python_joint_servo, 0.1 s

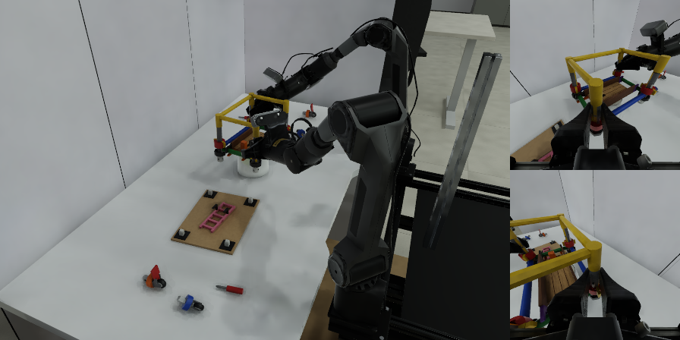R joints 1 103 -54 -79 -50 49, 420 -151 148, 57 75 -34, 79 -61 -2, 14. L joints -43 88 -36 -11 -30 10, 324 34 151, 75 -58 -32, -61 -79 -1, 15. Camera -31 842 643, 34 -77 -55, -91 -41 0
right.servo_j([0.010, 1.791, -0.942, -1.386, -0.879, 0.858])
right.gripper.move(0.014)
left.servo_j([-0.757, 1.538, -0.632, -0.196, -0.528, 0.177])
left.gripper.move(0.015)

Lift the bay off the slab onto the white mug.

right.servo_j([0.013, 1.793, -0.940, -1.393, -0.874, 0.854])
right.gripper.move(0.000)
left.servo_j([-0.752, 1.540, -0.631, -0.200, -0.516, 0.177])
left.gripper.move(0.000)
